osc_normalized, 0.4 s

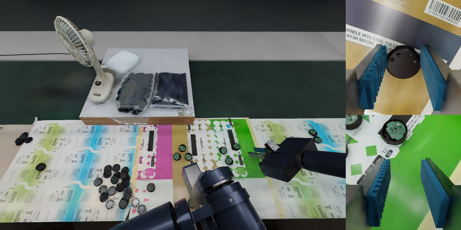R 520 -221 51, 47 33 -82, 57 -82 0, 25. L 359 17 13, 0 1 -100, -94 -34 0, 28. Camera 291 95 610, 59 -1 -81, -1 -100 1

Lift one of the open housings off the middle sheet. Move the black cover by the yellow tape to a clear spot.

[0.033, 0.069, -0.011, -0.046, 0.055, -0.036, 0.04, -0.002, 0.005, -0.001, 0.001, 0.000, 0.005, 0.08]
